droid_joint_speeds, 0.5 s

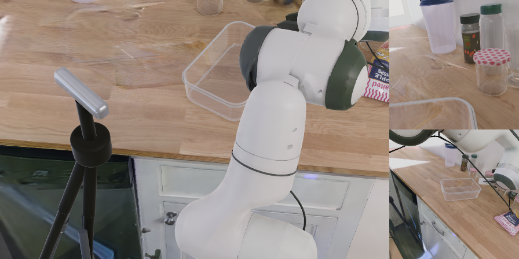R joints -15 28 -13 -96 73 102 -70, 685 -92 128, 39 79 -47, 87 -49 -11, 35. Camera -571 47 1235, 63 5 -78, 7 -100 0

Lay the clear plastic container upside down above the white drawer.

[0.05, 0.12, 0.06, 0.05, 0.03, 0.07, -0.05, 0.57]
